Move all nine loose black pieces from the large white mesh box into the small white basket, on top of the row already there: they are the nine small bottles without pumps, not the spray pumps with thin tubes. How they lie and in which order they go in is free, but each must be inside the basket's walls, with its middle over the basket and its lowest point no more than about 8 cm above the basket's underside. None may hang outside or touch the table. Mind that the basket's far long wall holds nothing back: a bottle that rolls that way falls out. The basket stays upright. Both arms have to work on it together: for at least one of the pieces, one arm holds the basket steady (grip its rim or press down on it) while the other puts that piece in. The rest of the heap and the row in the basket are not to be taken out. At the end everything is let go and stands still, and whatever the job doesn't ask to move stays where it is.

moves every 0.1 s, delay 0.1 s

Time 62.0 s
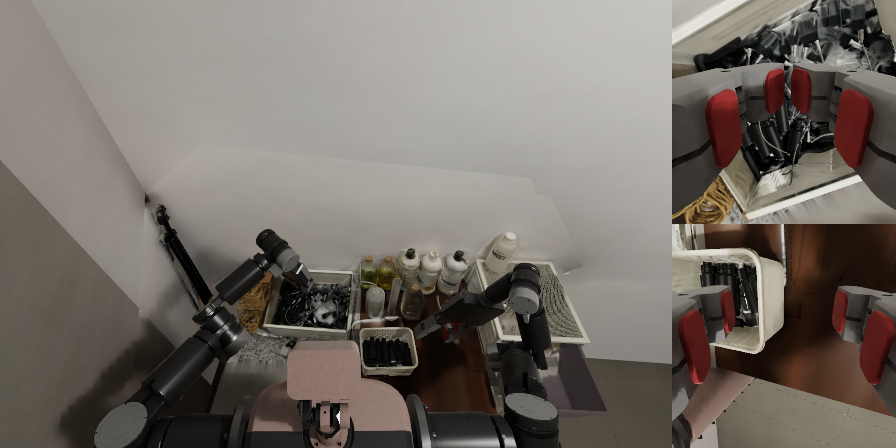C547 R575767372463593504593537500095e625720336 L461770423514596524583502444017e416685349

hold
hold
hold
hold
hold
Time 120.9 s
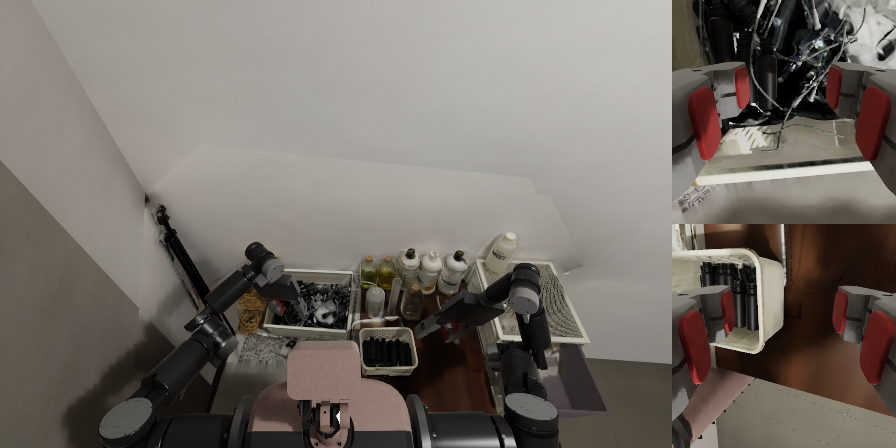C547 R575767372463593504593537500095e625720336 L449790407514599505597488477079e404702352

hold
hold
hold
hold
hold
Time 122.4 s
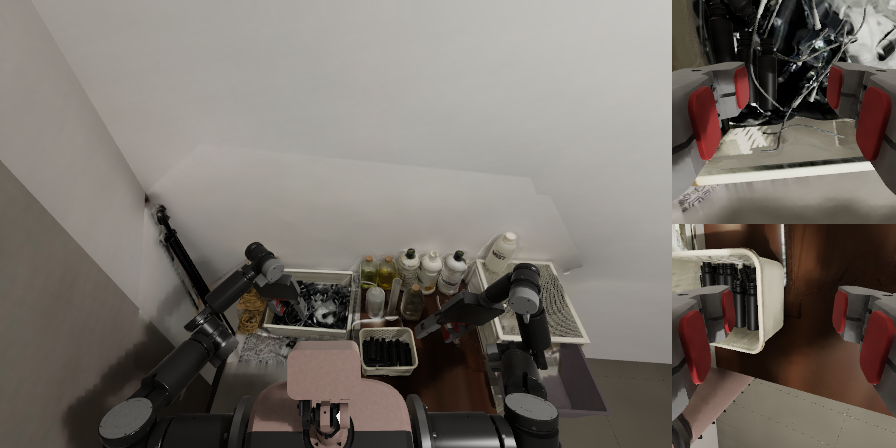C547 R575767372463593504593537500095e625720336 L449790407514599505597488477079e404702352

hold
hold
hold
hold
hold
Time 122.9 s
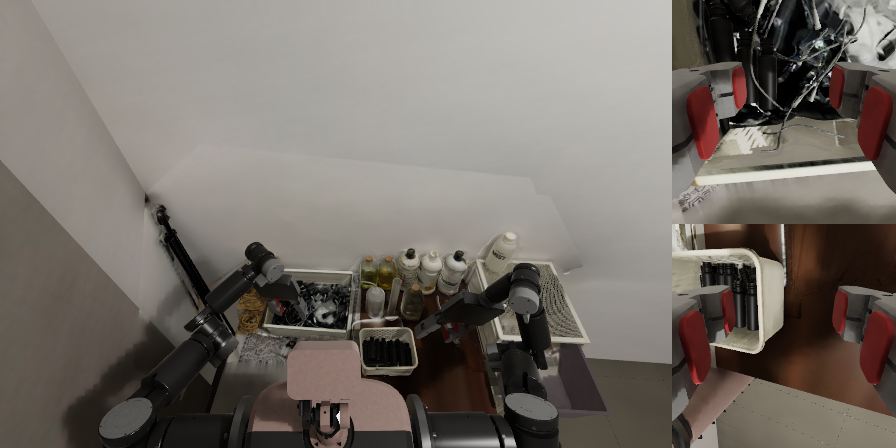C547 R575767372463593504593537500095e625720336 L449790407514599505597488477080e404702352

hold
hold
hold
hold
hold
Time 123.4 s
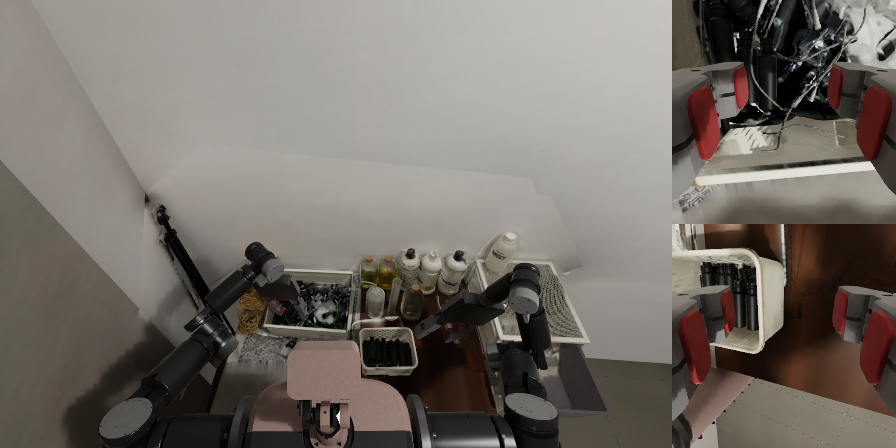C547 R575767372463593504593537500095e625720336 L449790407514599505597488477079e404702352

hold
hold
hold
hold
hold
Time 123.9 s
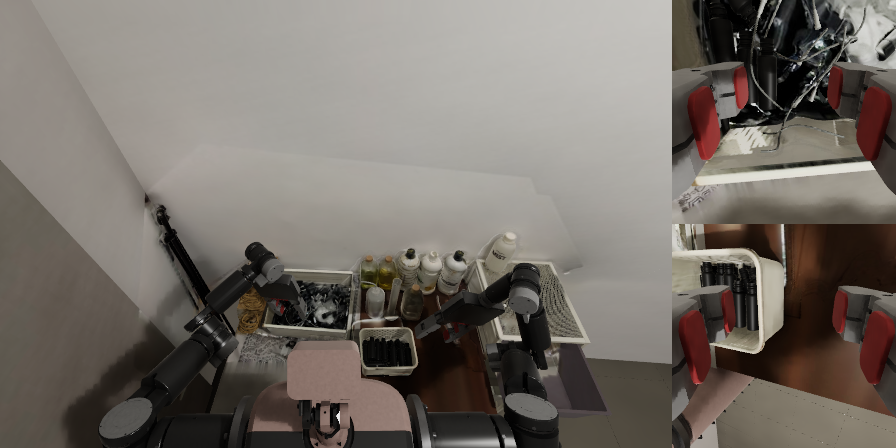C547 R575767372463593504593537500095e625720336 L449790407514599505597488477079e404702352

L500500500500500500505
hold
hold
L500500500500500500505
hold
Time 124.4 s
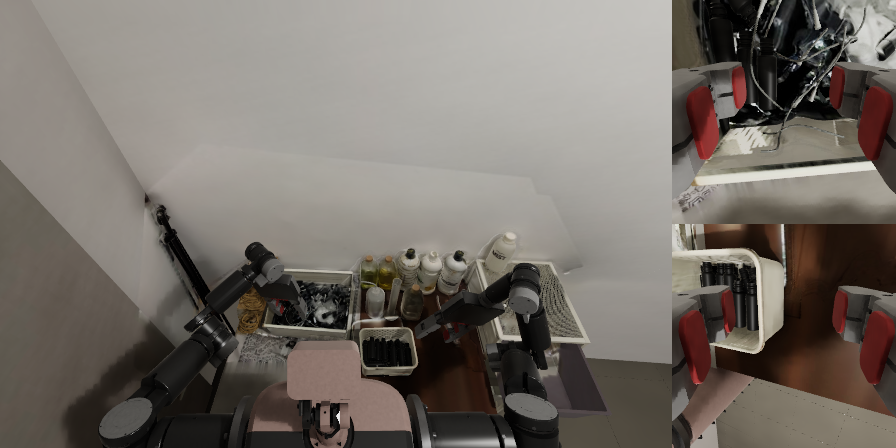C547 R575767372463593504593537500095e625720336 L449790407514599505597488477081e404702352

hold
L500500500500500500505
hold
hold
L500500500500500500505
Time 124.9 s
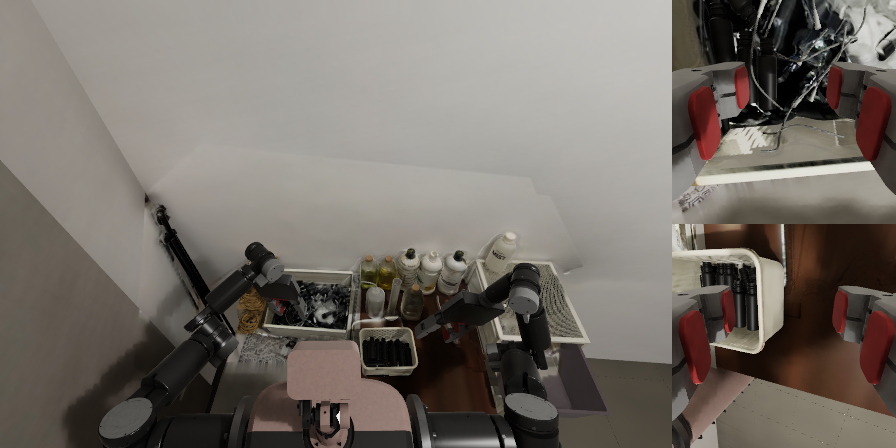C547 R575767372463593504593537500095e625720336 L449790407514599505597488477080e404702352

hold
hold
L500500500500500500506
hold
hold
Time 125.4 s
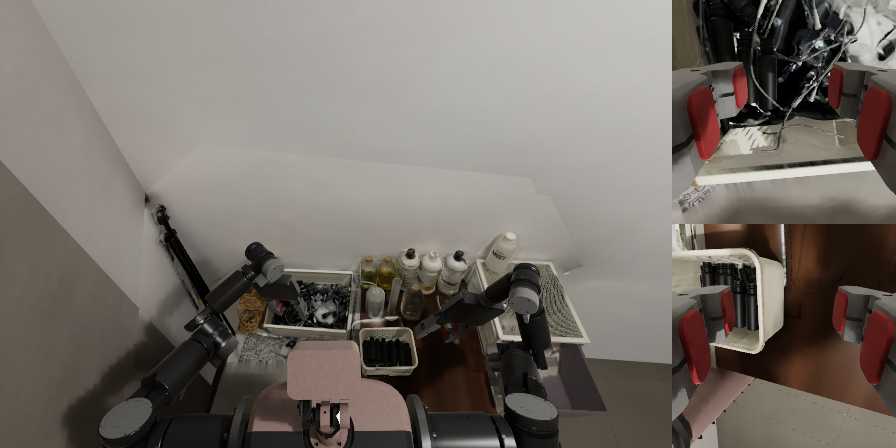C547 R575767372463593504593537500095e625720336 L449790407514599505597488477080e404702352

L500500500500500500505
hold
hold
L500500500500500500505
hold
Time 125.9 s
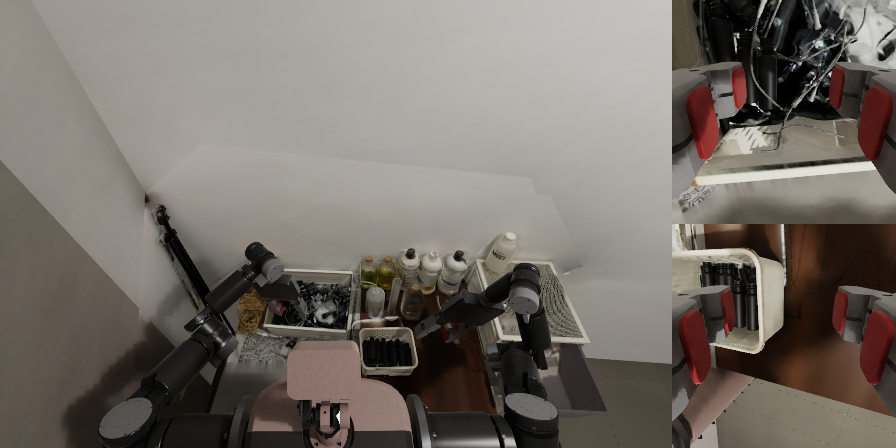C547 R575767372463593504593537500095e625720336 L449790407514599505597488477082e404702352

hold
hold
hold
hold
hold
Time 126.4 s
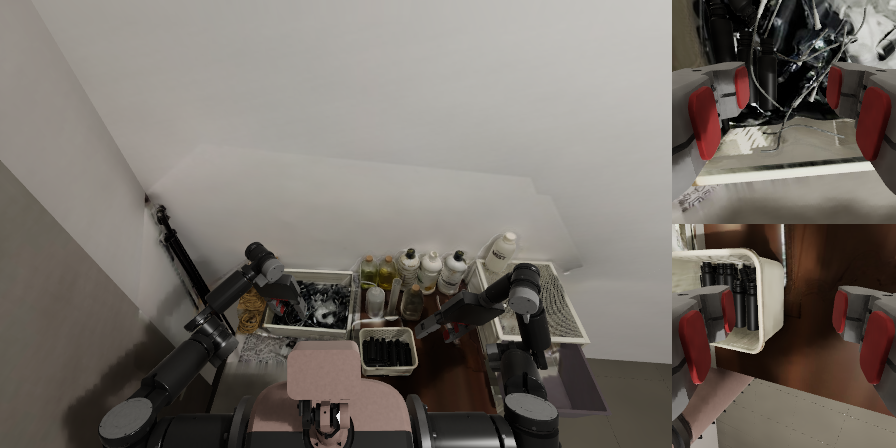C547 R575767372463593504593537500095e625720336 L449790407514599505597488477080e404702352

hold
hold
hold
hold
hold
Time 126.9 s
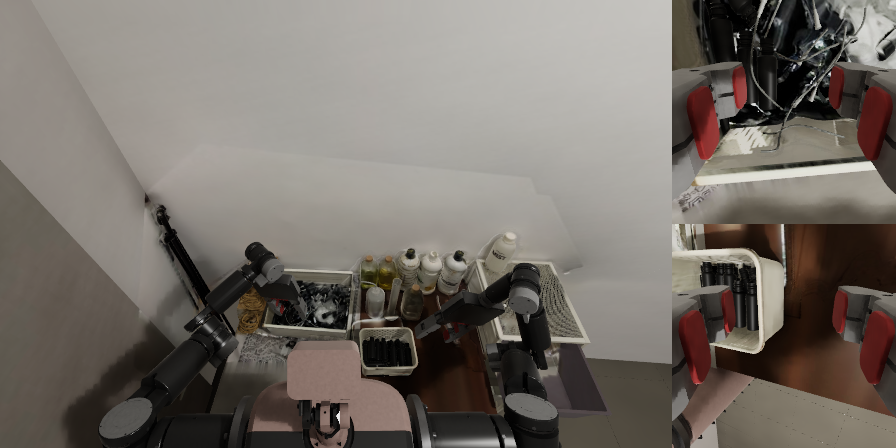C547 R575767372463593504593537500095e625720336 L449790407514599505597488477080e404702352

hold
hold
hold
hold
hold
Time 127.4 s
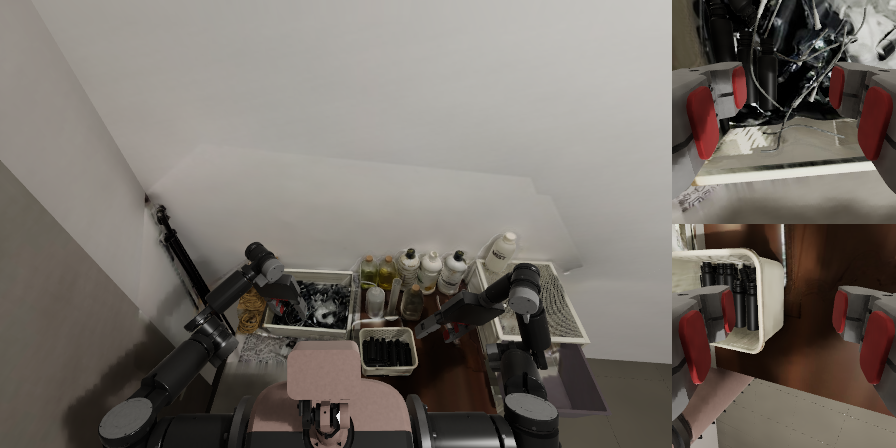C547 R575767372463593504593537500095e625720336 L449790407514599505597488477082e404702352

hold
hold
hold
hold
hold
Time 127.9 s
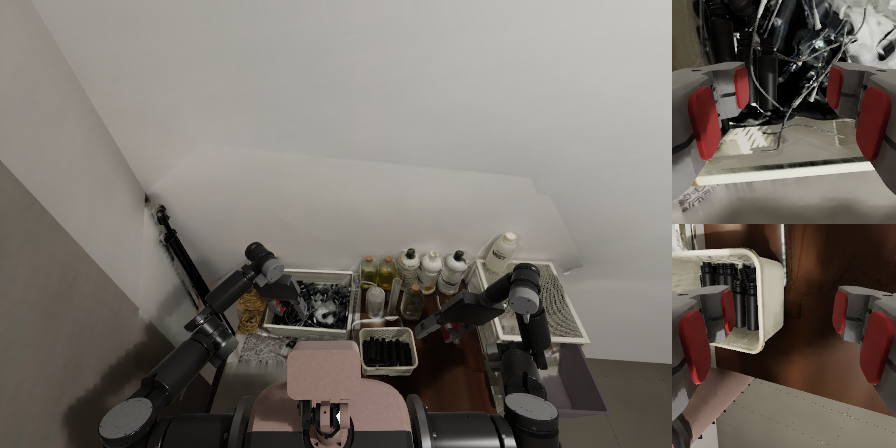C547 R575767372463593504593537500095e625720336 L449790407514599505597488477080e404702352

hold
hold
hold
hold
hold
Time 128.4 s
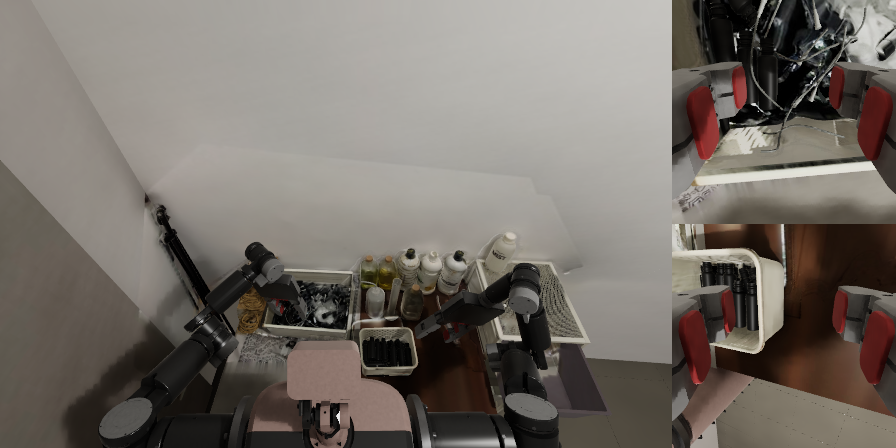C547 R575767372463593504593537500095e625720336 L449790407514599505597488477082e404702352

hold
L499504499499500500460
L498507498499501501460
L498508498
L498509498499501500500
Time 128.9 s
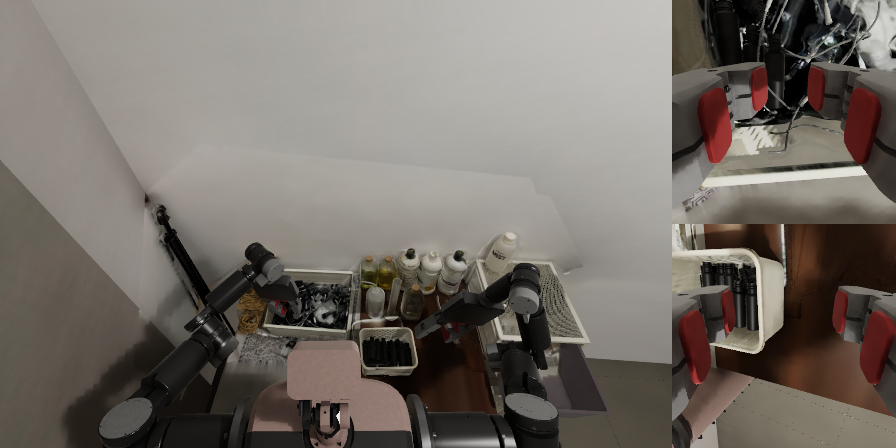C547 R575767372463593504593537500095e625720336 L447793406512599504597489477042e404702351

L497510497
L498508498499500500500
L500508499e502504499
L500508499
L501509499501500500500
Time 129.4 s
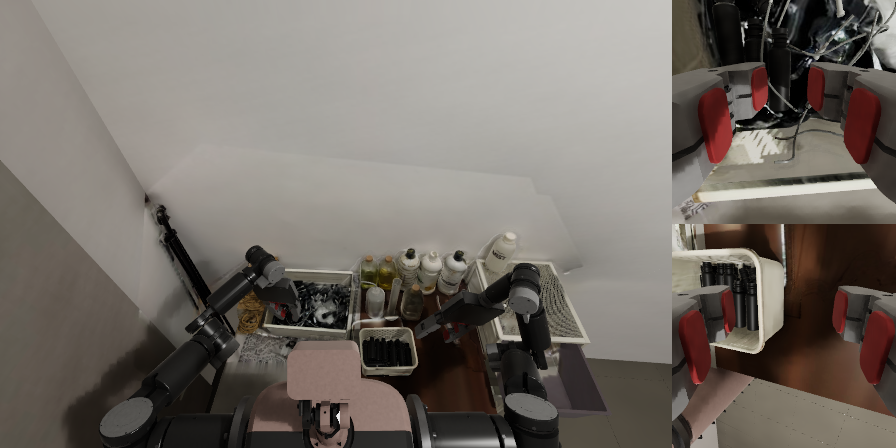C547 R575767372463593504593537500095e625720336 L446797406512599503597489477040e404704351

L500510499502500499500e492517497
L500508499
L499504499
L501501500
L505502499
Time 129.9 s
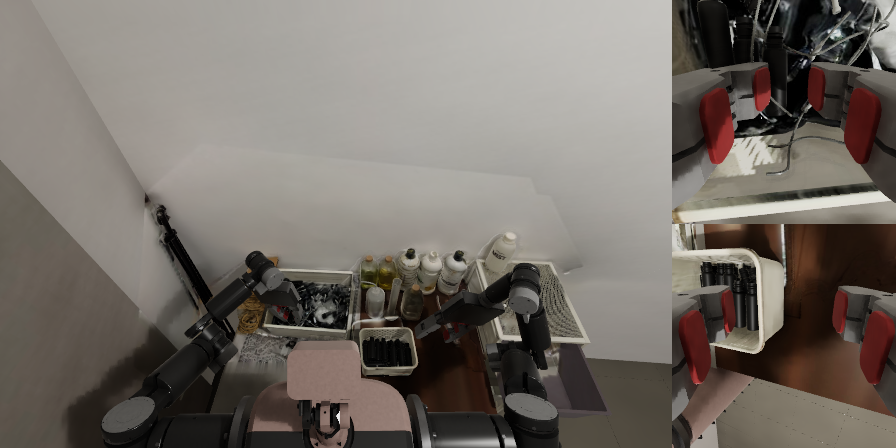C547 R575767372463593504593537500095e625720336 L448800406514599505596487476040e403709350

L508503498
L505503499
L504504499
L506505498
L505505498
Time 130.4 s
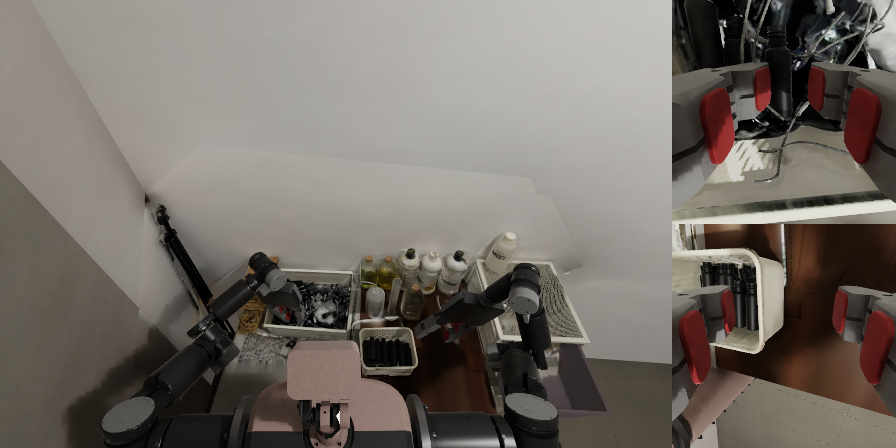C547 R575767372463593504593537500095e625720336 L450801405514599505596488476040e404709350

L502506499
L501506499
L500504499
hold
hold
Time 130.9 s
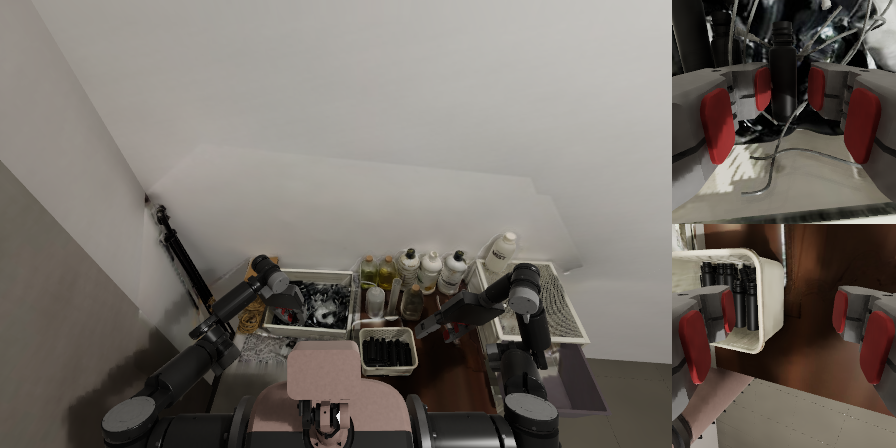C547 R575767372463593504593537500095e625720336 L451804405514599505596488476041e405710350

hold
hold
L500500500500500500491
L500499500500500500491
L500501500500500500493
L500503500500500500495
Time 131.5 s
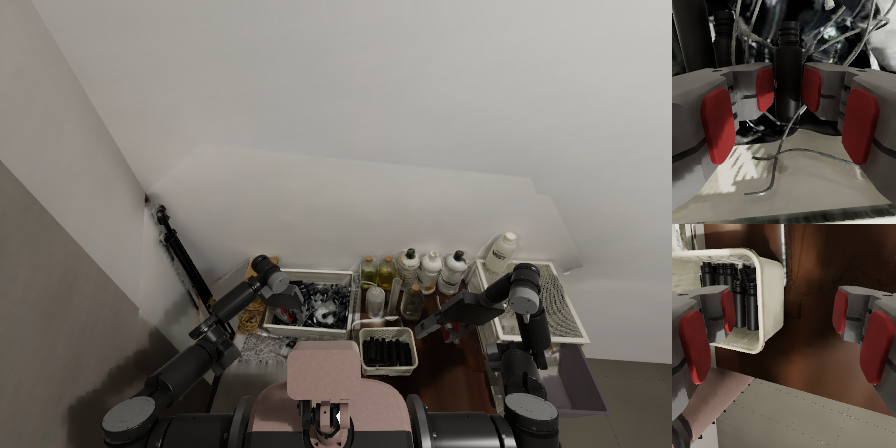C547 R575767372463593504593537500095e625720336 L451804405514599505596488476027e405710350

L500503500
L500503500
L500503500500500501494
L500502500500500500495
hold
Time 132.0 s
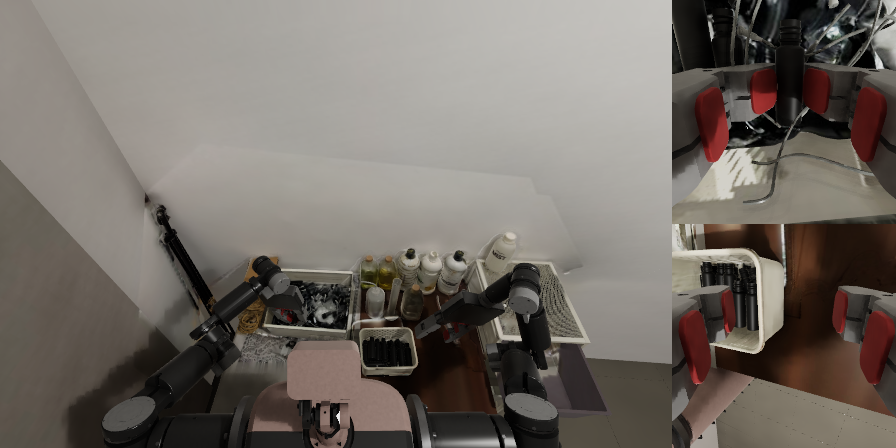C547 R575767372463593504593537500095e625720336 L451805405513599505597488477018e406710350

hold
hold
hold
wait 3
L500492500
L500485500
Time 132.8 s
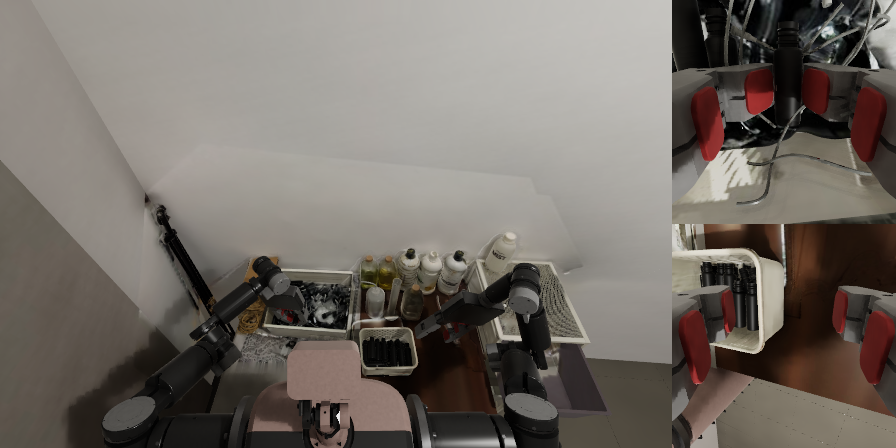C547 R575767372463593504593537500095e625720336 L452805405514599505596488476017e406710350

L502474500
L503464501
L505453502
L506446502
L506450502
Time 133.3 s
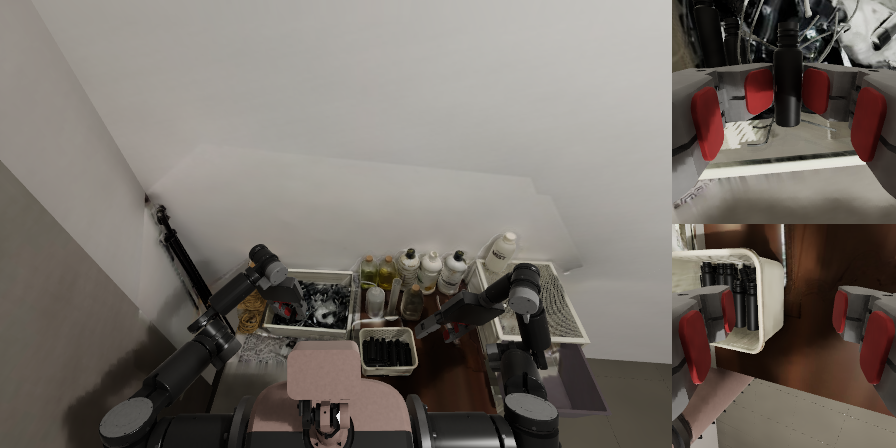C547 R575767372463593504593537500095e625720336 L452788404513599504596488476018e407702351

L505457501
L503470501
L502481501
L501491500
L501497500
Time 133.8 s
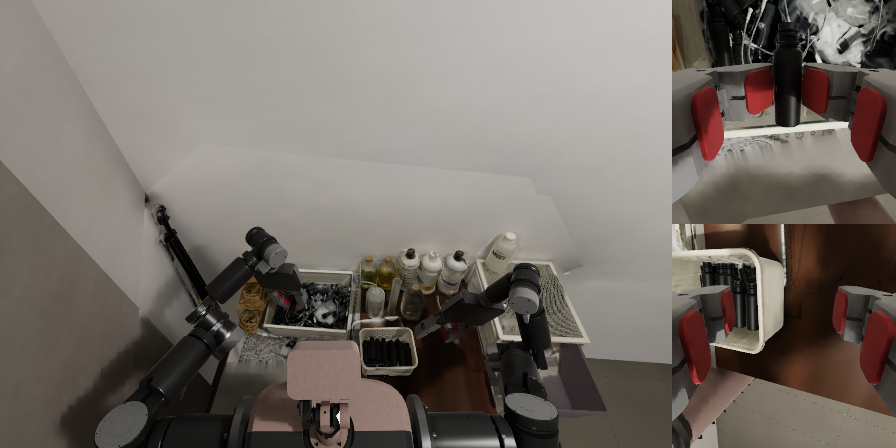C547 R575767372463593504593537500095e625720336 L453772404513599504596488477018e410688351

hold
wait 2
L509499494500499499500
L518498488499498497500
L531498479499497493500
L542497471499496491500
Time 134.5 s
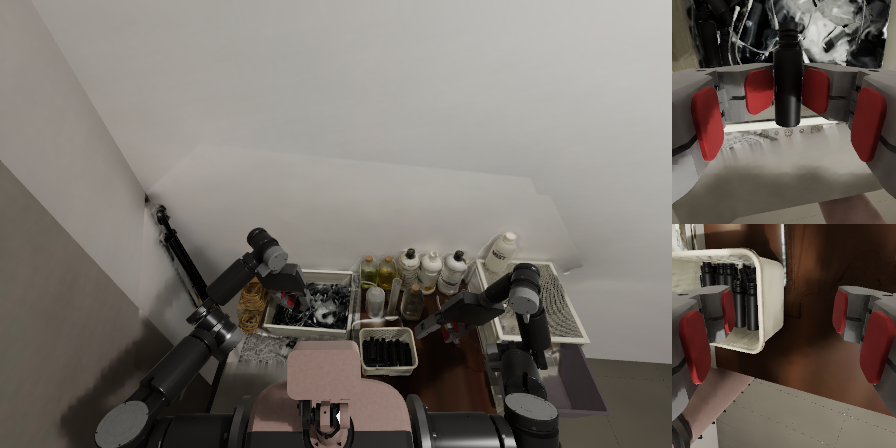C547 R575767372463593504593537500095e625720336 L459770401517598505597485479018e411691351

L549497465498496489500
L553496463498495488500
L555496462498495488500
L555496461498495489500
L555496462498494489500e506523492
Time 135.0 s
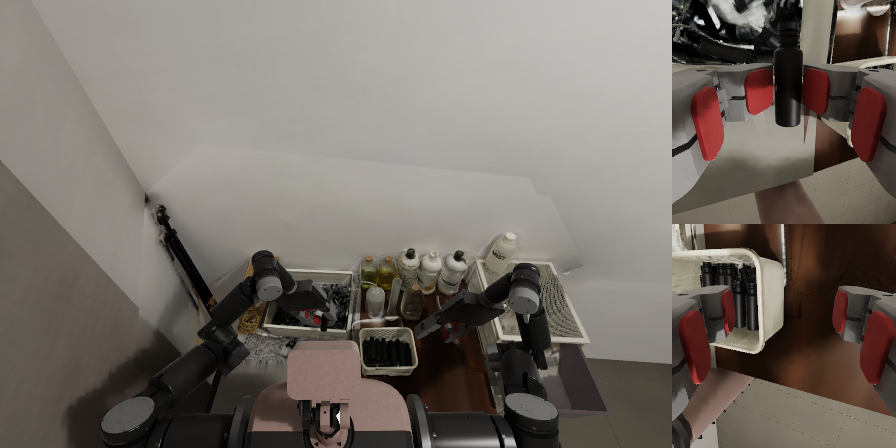C547 R575767372463593504593537500095e625720336 L486767383536593504593464490018e413709348

L555496462498494488500e503521493
L553501468498496489500
L556504472499497489500
L557509480500499490500
L557513487500501491500
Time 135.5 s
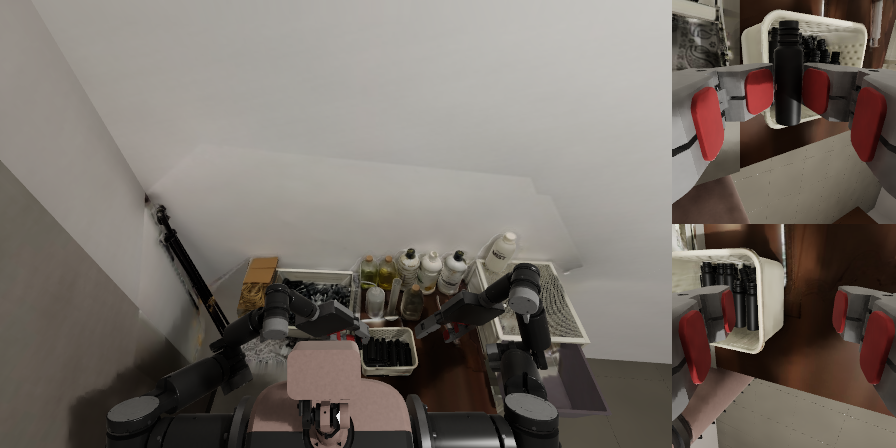C547 R575767372463593504593537500095e625720336 L516767367555583506584445499018e418721342

L547516492500500494500e510509491
L538517494500500495500e508508492
L523523497
L513528497
L507525499
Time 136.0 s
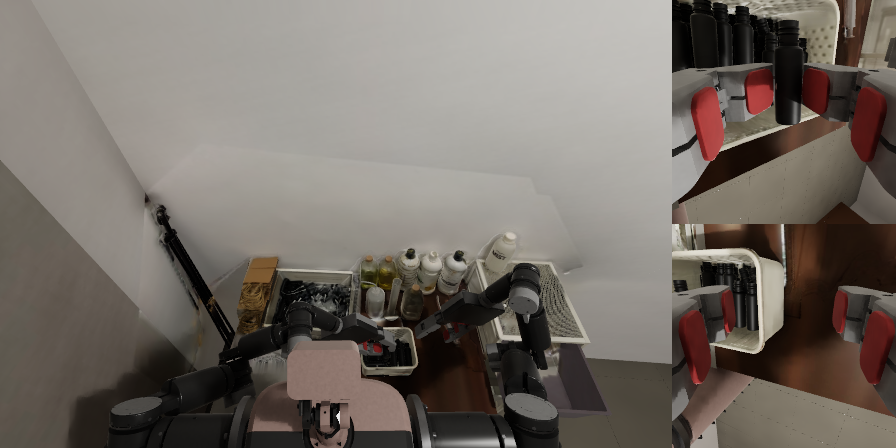C547 R575767372463593504593537500095e625720336 L537777364563578506578437499018e423726337

L505521499
L503515499
L501512499
L500506500e504505494
Le504503495
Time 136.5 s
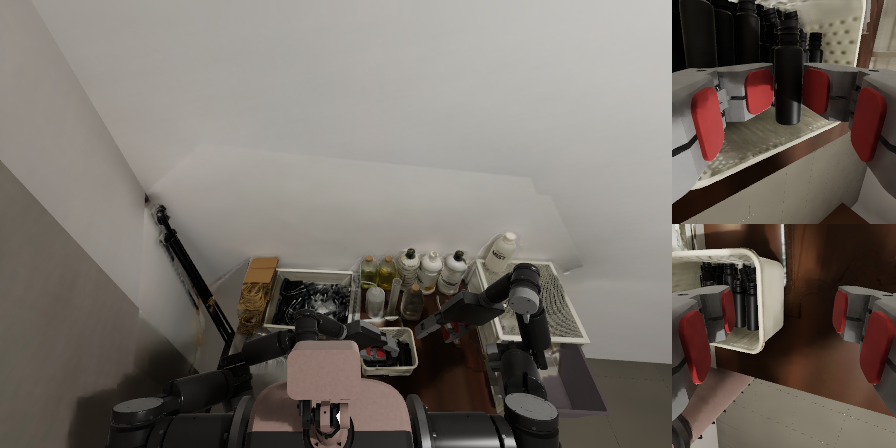C547 R575767372463593504593537500095e625720336 L539785363563577506578437498018e424729335

hold
hold
hold
L498498500500500500514
L497497500500500500514
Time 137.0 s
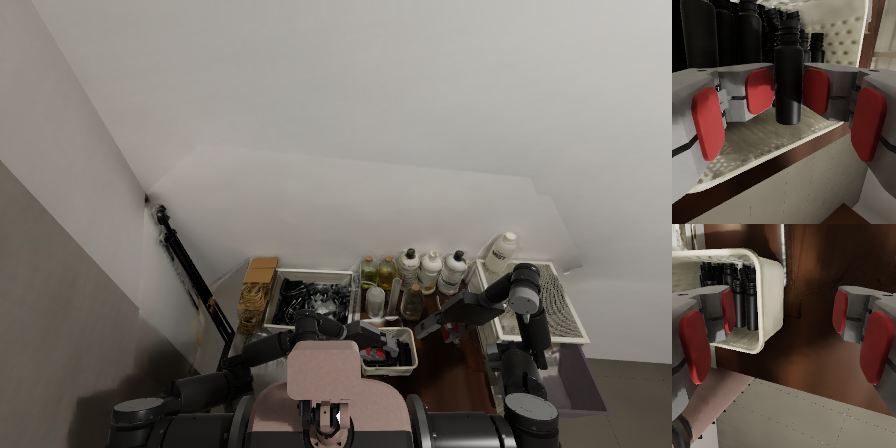C547 R575767372463593504593537500095e625720336 L539785363563578506578437498022e424730334

L498495500500500500513
L498494500500500500516
L495485500
L492477500501500501500
L485472501501501502500
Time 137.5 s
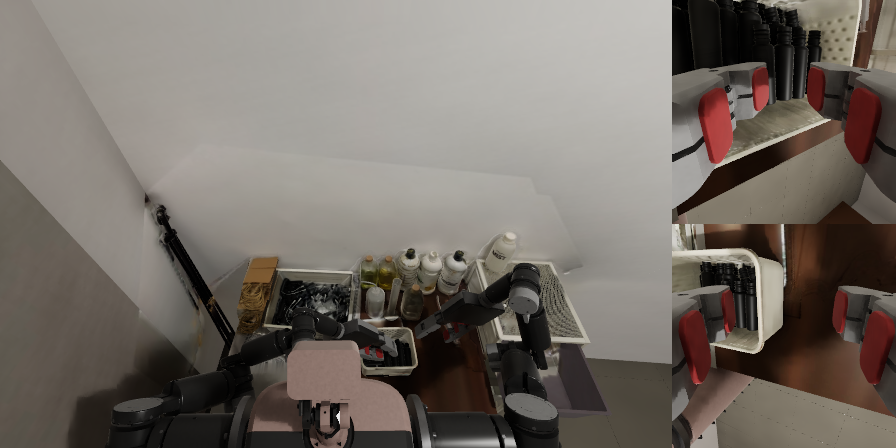C547 R575767372463593504593537500095e625720336 L537782362563578505578437499041e424730334

L478469502501502503500
L462474506503503505505
L448480508504505508500
L442486515503505510500
L441489522503505511500
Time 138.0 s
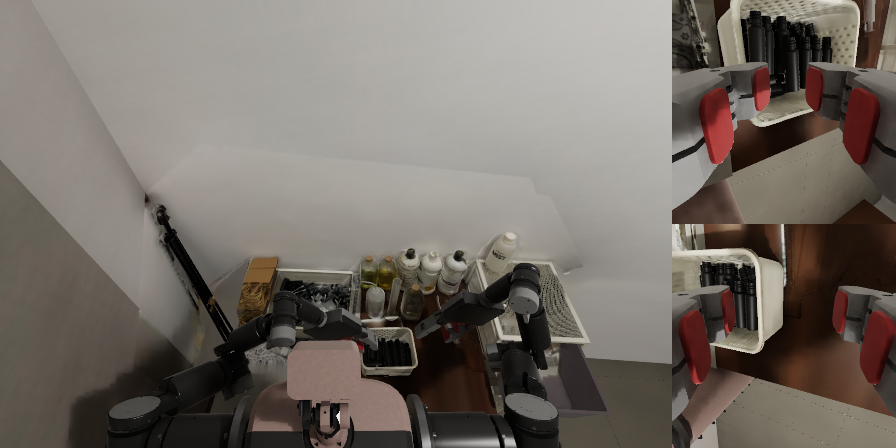C547 R575767372463593504593537500095e625720336 L517769364554584505584447491037e419721341

L442496530503504513510
L444500536503503514507e484465517
L445502538503502515500e486464514
L445503540503502515509
L446504539503502515510
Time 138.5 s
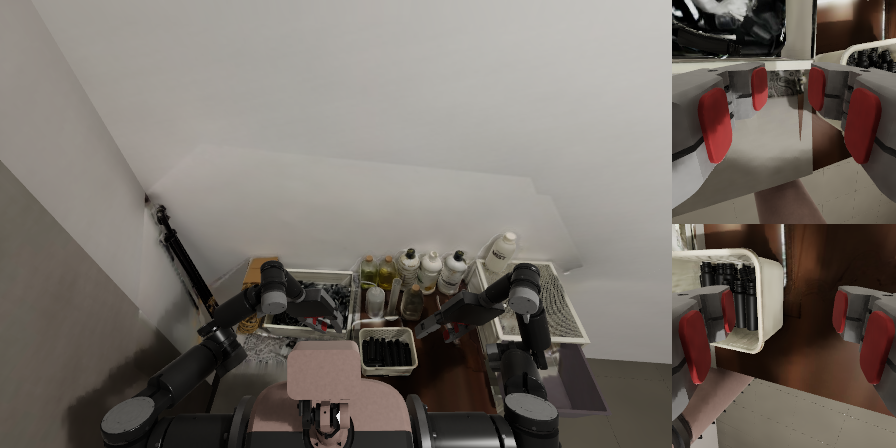C547 R575767372463593504593537500095e625720336 L487769381531595506594470482045e412705349

L446504538503502515500
L446504538503503514506
L446504538503503514505
L450508534503502515500
L455511529502502514500
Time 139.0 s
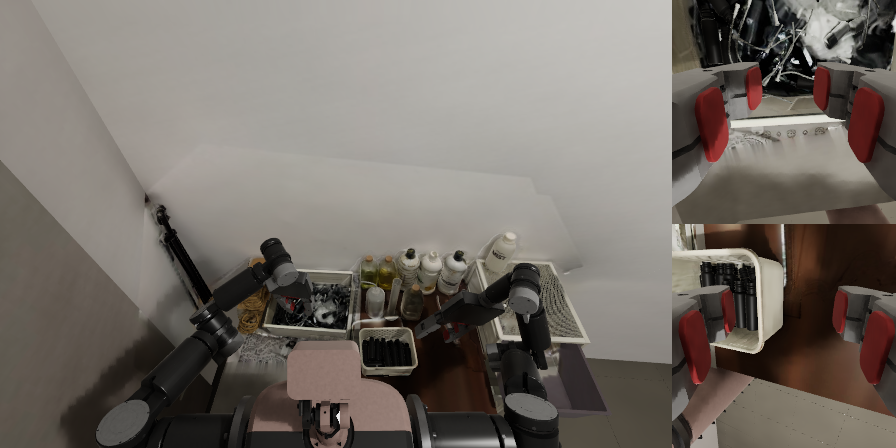C547 R575767372463593504593537500095e625720336 L457772402504599510597498476052e412692351

L468520517501501508506
L479527507501500503507e491528504
L487534500e488538503
L492537496
L495529495499500500505
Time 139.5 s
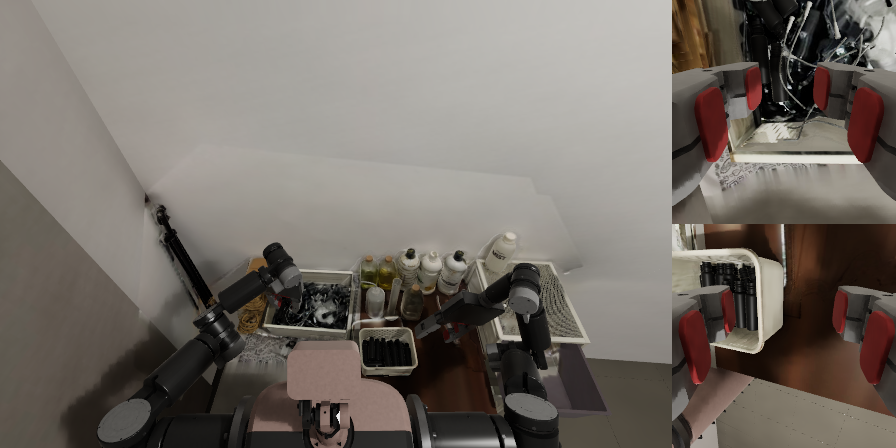C547 R575767372463593504593537500095e625720336 L444784409494599514596509474056e413696350

L495521496
L498510498
L499503499
hold
hold
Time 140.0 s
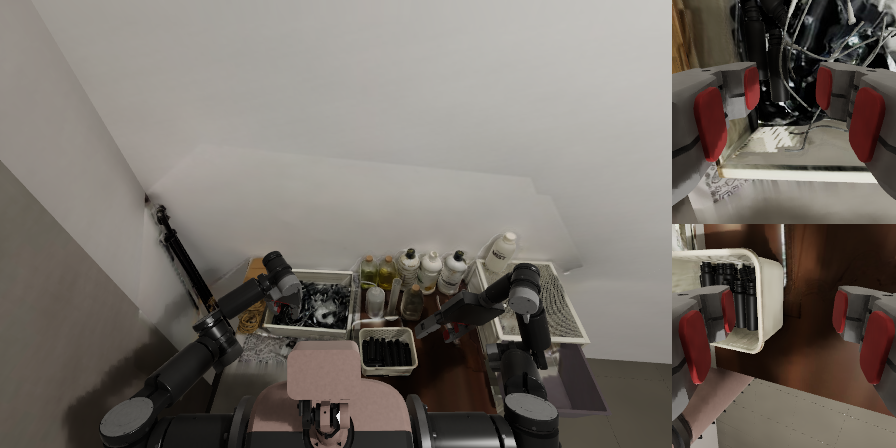C547 R575767372463593504593537500095e625720336 L443791407494599513596509474057e410703350

hold
L501500500500500500505
hold
hold
hold
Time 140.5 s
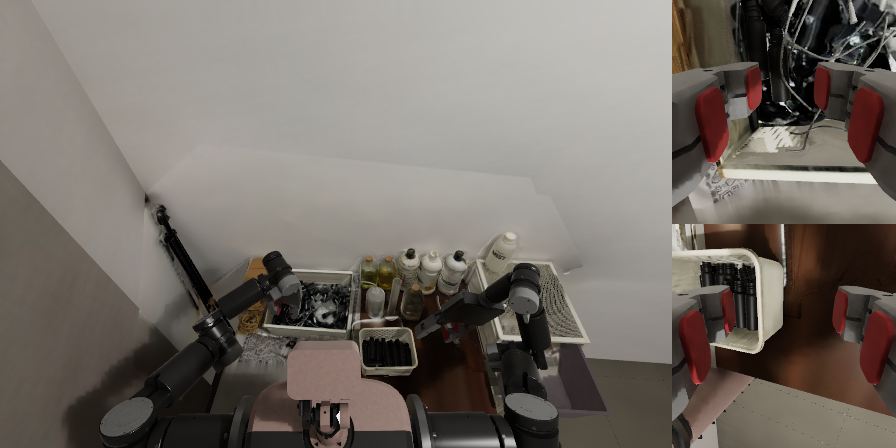C547 R575767372463593504593537500095e625720336 L443791407494599512596509475054e410703350

L500500500500500500505
hold
hold
hold
L500500500500500500505
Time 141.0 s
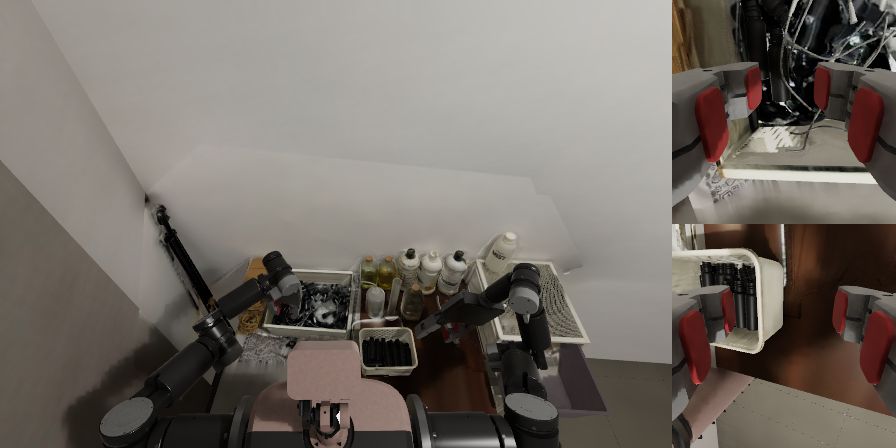C547 R575767372463593504593537500095e625720336 L443791407494599512596509475056e410703350

hold
hold
hold
hold
hold
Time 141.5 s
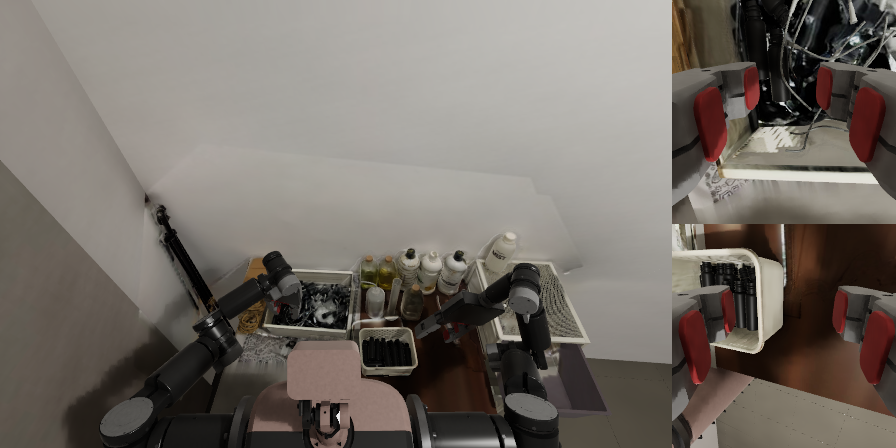C547 R575767372463593504593537500095e625720336 L443791407494599512596509475057e410703350

hold
L500500500500500500506
hold
hold
hold
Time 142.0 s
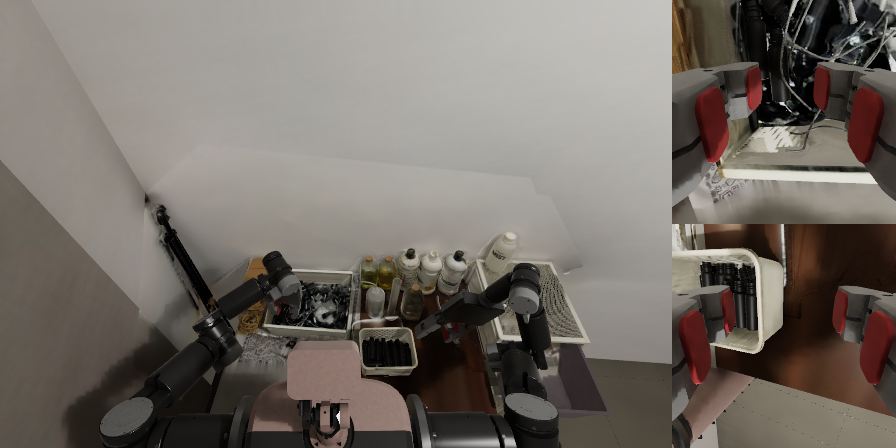C547 R575767372463593504593537500095e625720336 L443791407494599512596509475054e410703350

hold
hold
hold
hold
hold
